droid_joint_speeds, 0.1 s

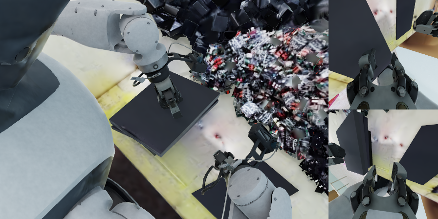R joints -97 -26 81 -124 -3 22 49, 323 -212 136, 32 48 -81, 10 -87 -48, 45. L joints 42 -63 -30 -104 11 32 -67, 327 -34 160, -3 -54 -84, -38 -77 51, 39. Camera 37 -287 987, 30 30 -91, 71 -70 0

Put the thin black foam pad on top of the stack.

[-1.12, -0.08, 1.01, 0.26, 0.18, -0.38, -0.34, 0.63, -0.22, -0.78, 0.29, 0.56, 0.27, 0.04, 0.19, 0.68]
